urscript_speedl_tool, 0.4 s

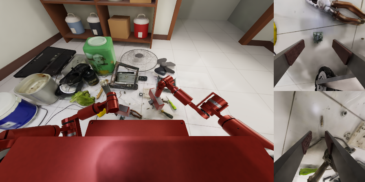R 145 726 354, -4 100 -1, -34 0 94, 32. L -127 689 251, 2 100 1, 96 -2 -27, 67. Base. Camera 780, 0 81 59, 100 0 0

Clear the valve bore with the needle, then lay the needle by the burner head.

speedl(in_tool([-0.008, 0.008, 0.027, 0.02, -0.12, -0.24]), a=5) # right
rq_move(189) # right
speedl(in_tool([-0.008, -0.009, 0.058, 0.02, -0.02, 0.00]), a=5) # left
rq_move(75) # left
set_base([0.000, 0.000, 0.000])
